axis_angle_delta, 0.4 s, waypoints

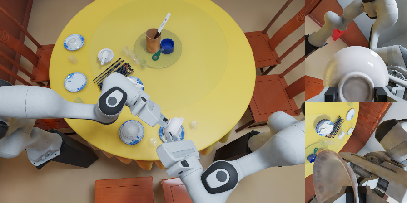R -55 -62 527, 89 44 -12, -23 65 73, 4. L 2 -43 509, -54 -78 -32, -57 6 82, 44. Camera -225 -5 1264, 39 2 -92, 1 -100 -1

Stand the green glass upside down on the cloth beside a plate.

right position: 0.0 0.0 0.0; rotation: -0.01 -0.73 -0.69 0.4; gripper: 0.0
left position: -0.1 0.0 0.0; rotation: 0.70 -0.39 -0.59 0.4; gripper: 3.0
